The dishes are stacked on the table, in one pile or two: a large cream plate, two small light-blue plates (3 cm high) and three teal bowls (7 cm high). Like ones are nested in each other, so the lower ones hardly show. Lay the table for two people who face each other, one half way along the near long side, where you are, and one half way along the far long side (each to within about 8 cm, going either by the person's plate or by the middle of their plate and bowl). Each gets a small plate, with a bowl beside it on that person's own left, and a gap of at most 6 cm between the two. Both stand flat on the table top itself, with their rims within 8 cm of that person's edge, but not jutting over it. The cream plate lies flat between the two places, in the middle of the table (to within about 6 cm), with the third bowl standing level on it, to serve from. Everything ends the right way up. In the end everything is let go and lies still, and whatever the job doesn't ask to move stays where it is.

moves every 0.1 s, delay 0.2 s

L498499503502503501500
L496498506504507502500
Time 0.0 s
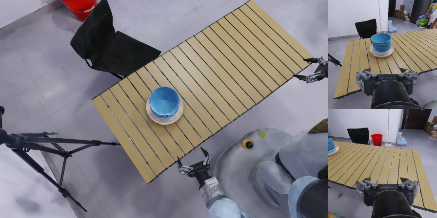C573 R656735376436559550563502578104e735696252 L525735279472560575594502534103e618697170

L491497510509514503491e466496487
L487496514513520505491e453500488
L484502511512524507486
L485501512512526509490
L484500511510527511486
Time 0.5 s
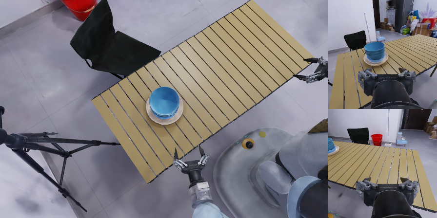C573 R656735376436559550563502578104e735696252 L523732286490545588599505509095e604697167

L485500511508527512490
L484500511506527515486
L485500512504527516490
L486498512502526518486e427475514
L486497512500525520490e430464513
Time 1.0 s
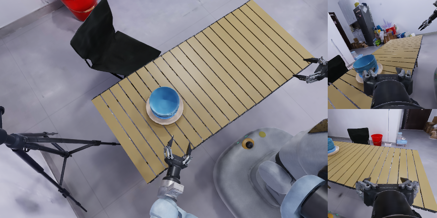C573 R656735376436559550563502578104e735696252 L518731292529533590587531460074e570700172

L488500511497524521485
L488499512496522522490
L487497514494520525485e453461517
L487495515492519526489e457455515
L489495513490517527484
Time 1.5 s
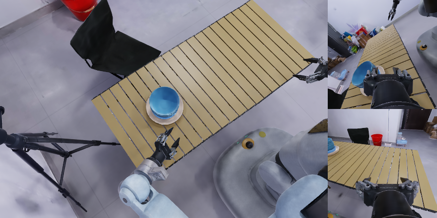C573 R656735376436559550563502578104e735696252 L512730298549552570544555429053e540687182

L489495516489515528489
L488492520488511528484e476484524
L486489524487508528489e477490529
L485490524487505524491
L486489528490502520500
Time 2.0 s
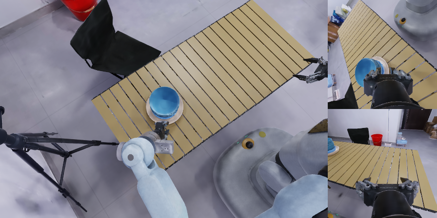C573 R656735376436559550563502578104e735696252 L504730305528586543497546411031e524674193

L489490523494500513500e485496530
L493491518496500507500e486484519
L493496506497500504500
L497498502
hold
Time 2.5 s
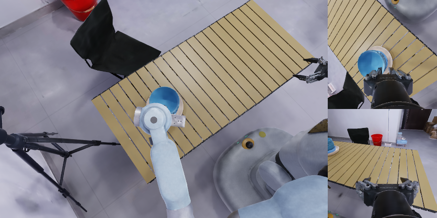C573 R656735376436559550563502578104e735696252 L498726314505596529485529406024e517674207

hold
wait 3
L500507503
L501513506
L504521508e498496502
L504524508e497493501
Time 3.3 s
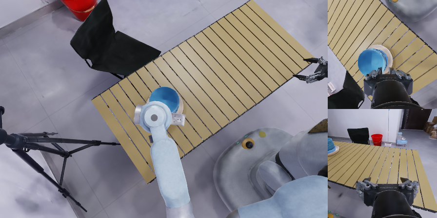C573 R656735376436559550563502578104e735696252 L497728315504596528485529405024e516673208

L500518503
L500511502
L501504502500500499476
L502502501500500499476e497488498
L502501501500500500486e497488497
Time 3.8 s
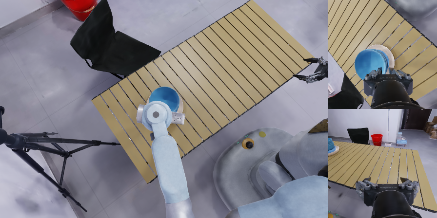C573 R656735376436559550563502578104e735696252 L498736318504596528485529405019e515672209

L500500499
hold
hold
hold
hold
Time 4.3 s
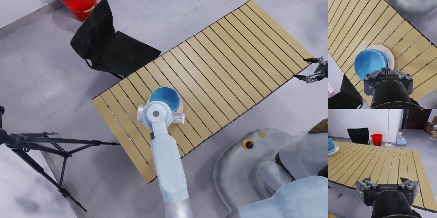C573 R656735376436559550563502578104e735696252 L498736318504596528485528405003e515670209

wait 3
L499493500
L499485500
L501467505
L503453509e493484509
L512453527e490487524
L518461537
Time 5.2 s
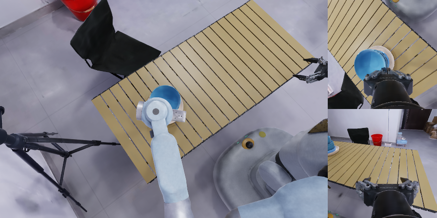C573 R656735376436559550563502578104e735696252 L499728318505596527486528405003e514669212

L531485553
L532504560
L537517561
L535519560e502502556
L534520560e504497555
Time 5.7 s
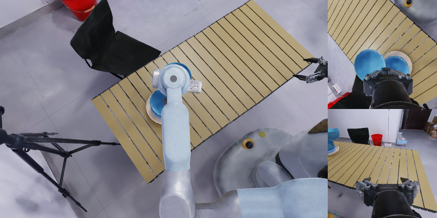C573 R656735376436559550563502578104e735696252 L512719342504596528485529405003e510667233

L531520559
L533520560
L533521561
L532521559e522495557
L531522557e525492555
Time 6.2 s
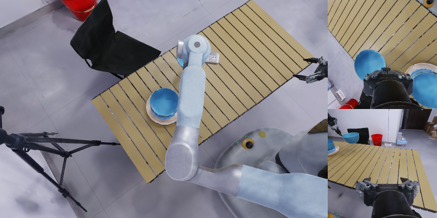C573 R656735376436559550563502578104e735696252 L531729374505596528485529406003e516669263

L524522549
L520524542
L511526528
L507527518
L501522507e507499508
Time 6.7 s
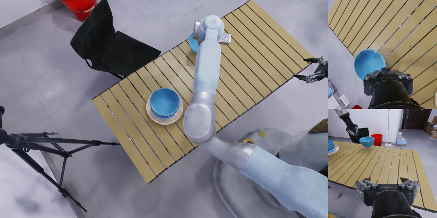C573 R656735376436559550563502578104e735696252 L546740400505596529484529406003e529669288

L501515502e501496503
L497505500500499501522
L499501500500500500522
L500500500500500500517
hold
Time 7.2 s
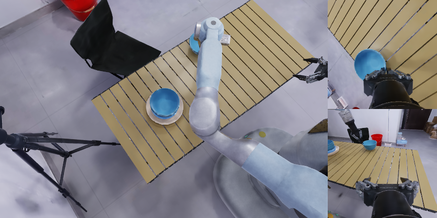C573 R656735376436559550563502578104e735696252 L547748403504596528485529405013e532670292

hold
hold
L499492500
L499484500
L497472494
L494465488
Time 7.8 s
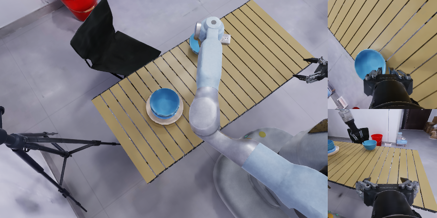C573 R656735376436559550563502578104e735696252 L547746403504596528485528405024e531669291

L482471469
L475480453e465486454
L469491442e464488445
L470494441499501500500
L472497440
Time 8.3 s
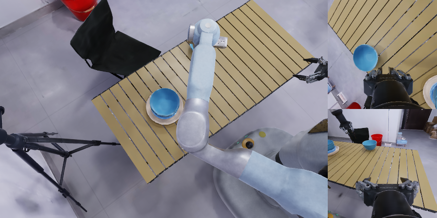C573 R656735376436559550563502578104e735696252 L538734387504596528486529405024e520663277

L471498440
L472498439499501500505
L471498440499501500505
L471498440
L470498440e498487441
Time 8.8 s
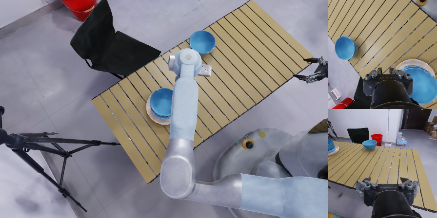C573 R656735376436559550563502578104e735696252 L521732356504596527486527405026e509660246

L471498441499500500500e502487444
L469497441
L474498449
L478499457
L487499472
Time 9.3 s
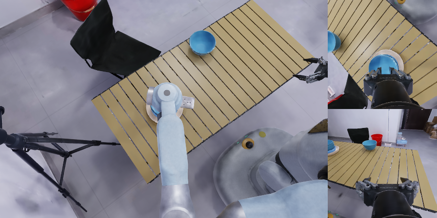C573 R656735376436559550563502578104e735696252 L504730326504597526485526405028e509654218

L491499482
L498500493
L500501498
hold
hold
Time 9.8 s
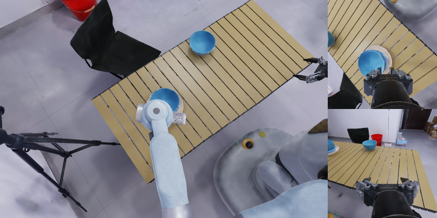C573 R656735376436559550563502578104e735696252 L498730315504597526486526405028e512652207

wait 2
L500505502
L500511503
L499522505
L498529506
L500528504
L499524503
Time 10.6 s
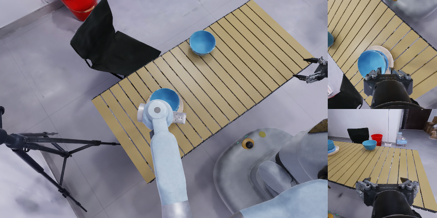C573 R656735376436559550563502578104e735696252 L499737318505596527485527405028e511654209

L499516502
L499510500
L498504500499500501471
L498502499499500501471
L498501499499500500483
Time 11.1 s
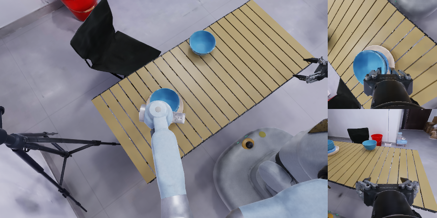C573 R656735376436559550563502578104e735696252 L499744319505596526485526405023e511656212

L498500499500500500492
L498500500500499500492
L499500499500499500492
hold
hold
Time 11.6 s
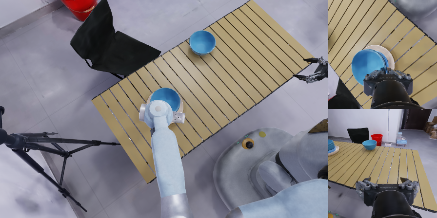C573 R656735376436559550563502578104e735696252 L499745319505597525485526405009e511656212

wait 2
L501493500
L502487501
L514474502501502501492
L525466501501503501492
L544471502501510500492
L556481501501515500492
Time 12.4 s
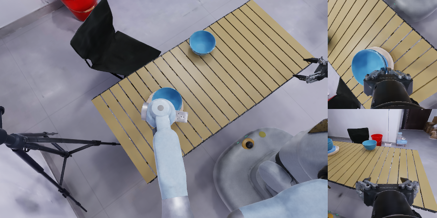C573 R656735376436559550563502578104e735696252 L502738318504597524485525404008e511655211

L562491500501519500492
L562495500501521500492
L560502501500521500492
L560507502500520500492
L549518501500516500492
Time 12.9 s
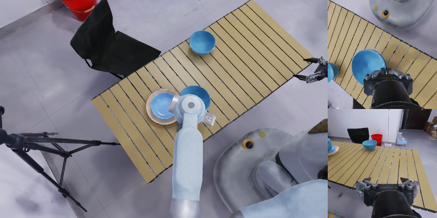C573 R656735376436559550563502578104e735696252 L530732317511597523458525413008e511654211

L539527500500512500492
L524530499500507499492
L514529499500504499492
L504521499
L503513500
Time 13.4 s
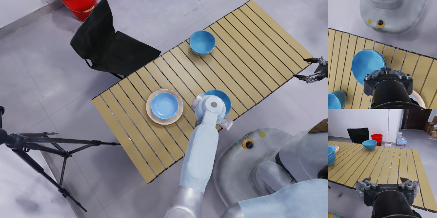C573 R656735376436559550563502578104e735696252 L549743318516597520440526424008e510658217

L500505501500500500522
L501502501500500500522
L500501501500500500518
L500500501500500500505
hold
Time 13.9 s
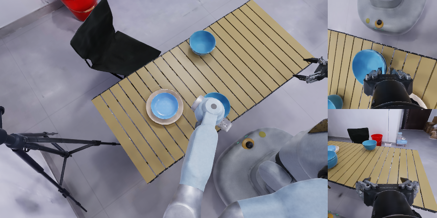C573 R656735376436559550563502578104e735696252 L550747317516597520439525425027e510660218

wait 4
L499492498
L497483497
L486474495501497500500
L477470494502493500500
L454483495505482499495
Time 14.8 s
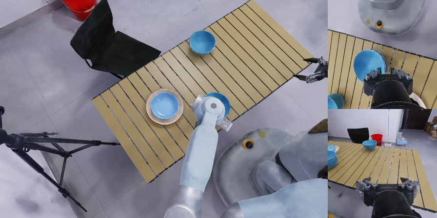C573 R656735376436559550563502578104e735696252 L549743316517597519440525424029e510658215

L438498496507474498495
L428511493506468498491
L430515495506466498493
L439515494504473498495
L447514493503479498500
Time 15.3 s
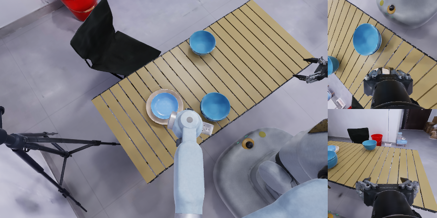C573 R656735376436559550563502578104e735696252 L522739315508593535476536410022e514653201

L463509496502487499500
L477507495501493500500e502505497
L491503499e502506498
L496502499
hold
